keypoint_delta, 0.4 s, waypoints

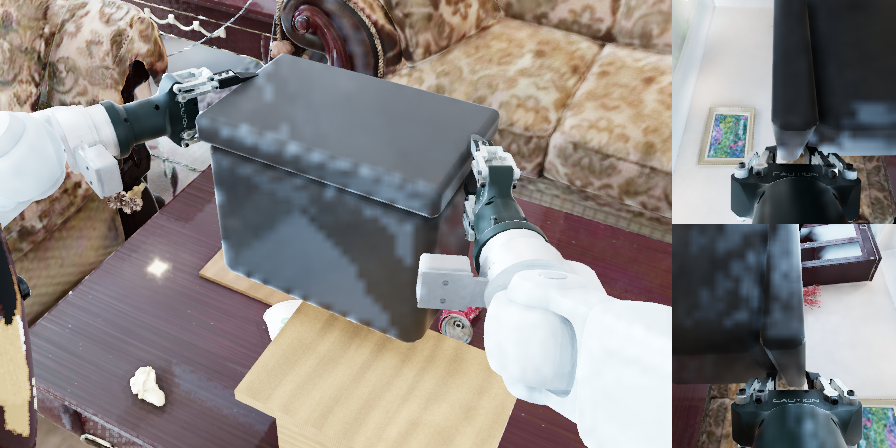R 155 463 639, -3 11 99, 6 -99 11, 39. L -109 467 787, 83 3 55, -3 100 -2, 37. Camera 937, 0 66 75, 100 0 0

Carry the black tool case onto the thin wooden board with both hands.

R473529649477458503472534494 L456528609489455519486530517
